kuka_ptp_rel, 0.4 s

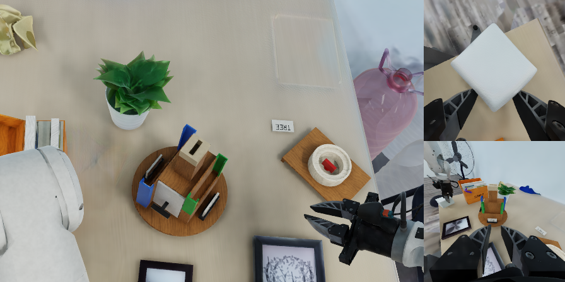R joints -90 37 50 -128 84 -26 23, 336 -217 232, 50 70 -51, 82 -57 1, 20. L joints 146 78 -70 -111 48 -12 16, 255 356 37, -18 8 -98, 42 91 -1, 57. Camera 11 193 1170, 45 -21 -87, -9 -98 19

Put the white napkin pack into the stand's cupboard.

R: GRIP(20.2)
L: PTP_REL {A1 -0.10, A2 -0.24, A3 1.04, A4 -1.30, A5 0.79, A6 0.58, A7 -0.37}
